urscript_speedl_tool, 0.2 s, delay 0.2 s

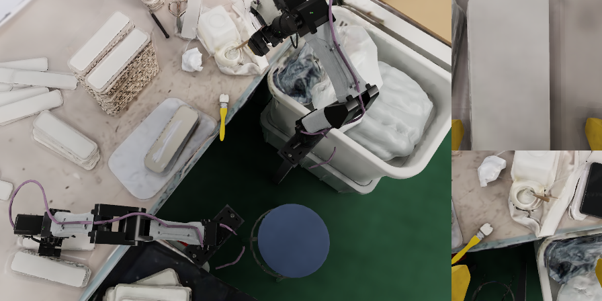R 118 940 609, -33 88 34, 69 -2 72, 94. L -559 1240 59, -39 91 -10, 3 12 99, 92. Camera 1260, 0 96 27, 100 0 0

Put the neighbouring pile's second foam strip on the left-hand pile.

speedl(in_tool([0.000, 0.000, 0.000, 0.00, 0.00, 0.00]), a=5) # right
rq_move(0) # right
speedl(in_tool([0.052, -0.003, -0.050, 0.00, 0.10, -0.01]), a=5) # left
rq_move(5) # left
